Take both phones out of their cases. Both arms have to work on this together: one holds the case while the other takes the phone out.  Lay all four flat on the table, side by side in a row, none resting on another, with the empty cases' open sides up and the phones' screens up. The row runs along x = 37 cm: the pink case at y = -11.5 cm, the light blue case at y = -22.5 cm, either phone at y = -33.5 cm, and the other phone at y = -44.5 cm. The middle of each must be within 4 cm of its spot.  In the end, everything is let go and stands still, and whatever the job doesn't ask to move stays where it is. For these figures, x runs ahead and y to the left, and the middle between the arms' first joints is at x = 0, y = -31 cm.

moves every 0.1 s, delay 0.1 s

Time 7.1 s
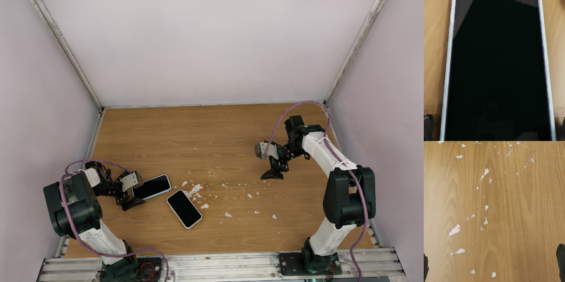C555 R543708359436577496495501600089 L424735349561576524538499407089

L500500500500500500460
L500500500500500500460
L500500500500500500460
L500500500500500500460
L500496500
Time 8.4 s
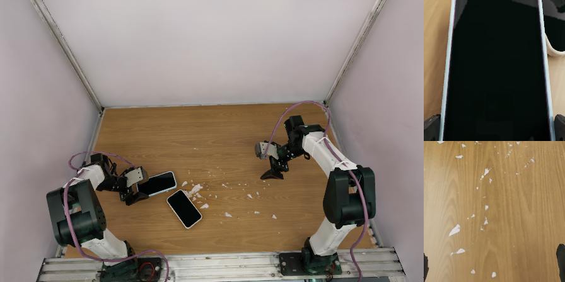C555 R543708359436577496495501600089 L432726349562576521534498406076

L535473509502503501490
L538476511503504501490
L537479514504503501490
L538481517505503501490
L540481520507504501490
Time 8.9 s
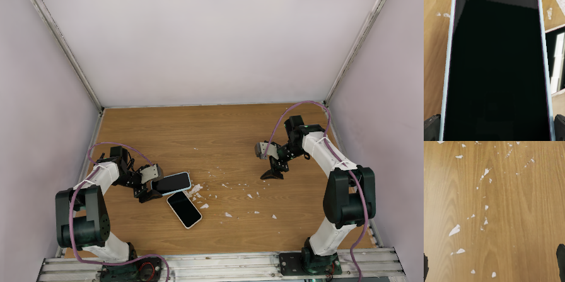C555 R543708359436577496495501600089 L448722348564576511526492404076

L541481523508503501490
L540481525509503501490
R498500500 L542483525508503501490
R495500500 L543484525508503501490
R493501500 L543486525507503501490
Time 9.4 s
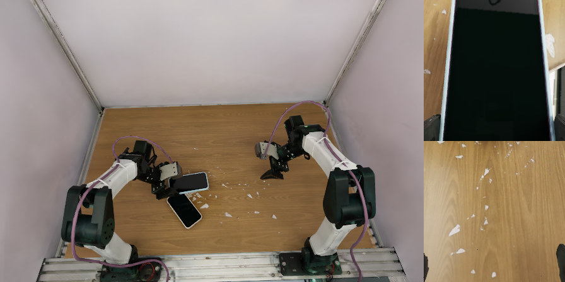C555 R542708359436577496495501600089 L465721350564576505517492402076

R487501500 L544485525508503500490
R483502501 L545484526508503500490
R480503501 L545484527509503499490
R486503501 L532484525509502499490
R488504501 L528484524509501498490
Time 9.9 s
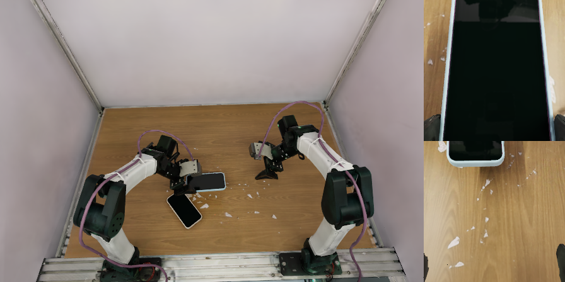C555 R537708359436577495492500600089 L481721352563577499508492401076

R490505501499503499500 L525483523509501498490
R489505500499503499500 L527483524509501498490
R489506499 L528483523509502498490
R492506499498502498500 L524483521509502498490
R495507499498502498500 L519483521509501498490
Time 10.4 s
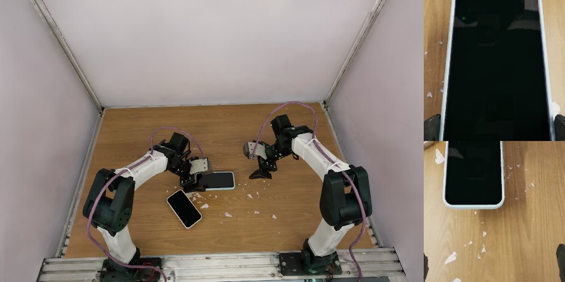C555 R532707359435576496493500600089 L489721354563578496504491400076

R497508498498502498500 L516483520509500498490
R497508499499502498500 L515483519509500498490
R497508499499502498500 L516483518509500498490
R497508499499502497500 L516483519509500497490
R498509498498502497500 L516483519509500497490
